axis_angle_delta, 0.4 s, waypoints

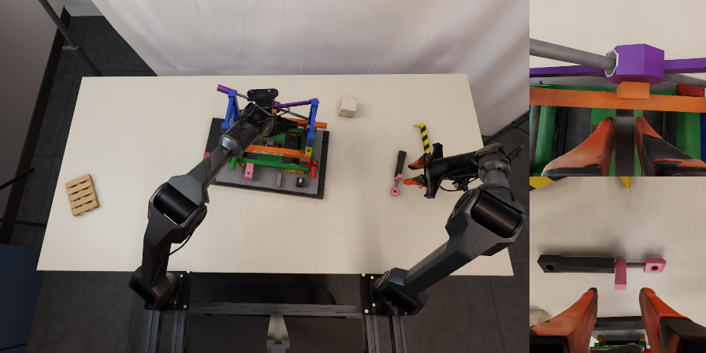R 331 -410 71, 14 48 -87, -96 29 0, 41. L 447 9 150, 41 -15 -90, -8 -99 13, 16. Camera 2 -3 980, 33 3 -94, 2 -100 -3

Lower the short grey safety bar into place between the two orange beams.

right position: 0.0 0.0 0.0; rotation: -0.28 0.19 -0.94 0.1; gripper: 4.1
left position: 0.0 0.0 0.1; rotation: 0.67 -0.66 -0.34 0.8; gripper: 3.0
